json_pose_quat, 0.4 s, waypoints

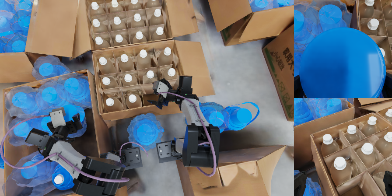R 293 -71 566, 41 78 -47, 88 -47 -1, 89. L 239 350 583, 69 -2 -73, 4 -100 7, 85. Camera 83 -5 1397, 22 -4 -97, -18 -98 0
{"right": {"position": [0.293, -0.071, 0.566], "rotation": [0.270, -0.737, -0.440, -0.436], "gripper": 0.089}, "left": {"position": [0.239, 0.350, 0.583], "rotation": [0.025, 0.928, 0.030, 0.370], "gripper": 0.085}}

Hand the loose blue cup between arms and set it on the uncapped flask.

{"right": {"position": [0.292, -0.072, 0.565], "rotation": [0.271, -0.739, -0.438, -0.434], "gripper": 0.090}, "left": {"position": [0.157, 0.450, 0.582], "rotation": [-0.107, 0.884, 0.273, 0.363], "gripper": 0.044}}
